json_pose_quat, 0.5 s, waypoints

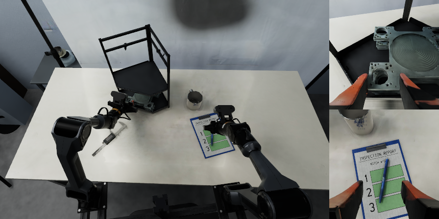R 285 -263 138, 52 5 -85, 3 -100 -4, 60. L 477 189 49, 81 -24 -54, -29 -96 -1, 44. Camera -102 -38 920, 52 2 -86, 2 -100 -2
{"right": {"position": [0.285, -0.263, 0.138], "rotation": [0.022, -0.963, -0.009, -0.270], "gripper": 0.060}, "left": {"position": [0.477, 0.189, 0.049], "rotation": [0.068, 0.866, -0.130, 0.477], "gripper": 0.044}}

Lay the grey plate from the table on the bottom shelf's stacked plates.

{"left": {"position": [0.476, 0.186, 0.038], "rotation": [0.067, 0.868, -0.134, 0.473], "gripper": 0.032}}
